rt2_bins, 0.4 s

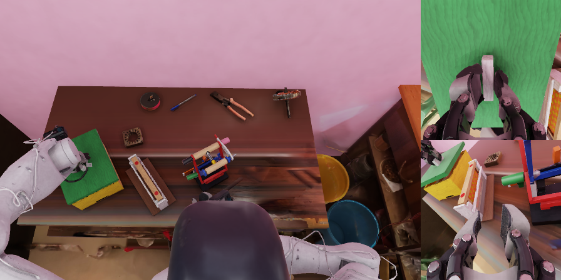R 341 42 127, 72 67 -17, 56 -72 -41, 28. L 472 465 141, 32 17 -93, 49 -87 1, 15. Camera 78 14 1111, 45 -2 -90, -1 -100 1

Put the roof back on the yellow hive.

0 128 128 128 128 128 128 195 123 130 123 124 120 127 255
